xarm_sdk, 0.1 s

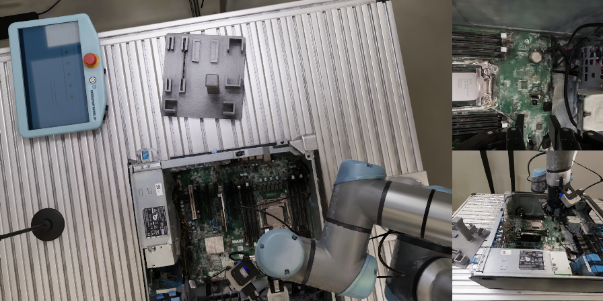R 363 45 112, 0 23 -97, 5 97 23, 30. Camera 424 -163 1088, -1 -6 -100, -98 19 0
arm.set_servo_cartesian([362.5, 45.0, 112.3, 166.4, -0.6, 176.9])
arm.set_gripper_position(293)

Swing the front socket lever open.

arm.set_servo_cartesian([338.7, 21.7, 119.4, 173.9, -8.7, 179.1])
arm.set_gripper_position(682)
